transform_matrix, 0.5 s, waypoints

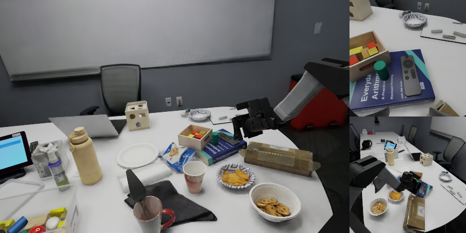R 557 -87 114, 84 -20 -51, -23 -97 0, 67. Camera 17 596 620, 77 -48 -41, -56 -82 -10
matrix: 0.494 -0.232 0.838 0.557 -0.120 -0.973 -0.198 -0.087 0.861 -0.002 -0.508 0.114; gripper: 0.067

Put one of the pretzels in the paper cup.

matrix: 0.725 -0.449 0.522 0.369 -0.374 -0.894 -0.249 0.025 0.578 -0.015 -0.816 0.118; gripper: 0.068
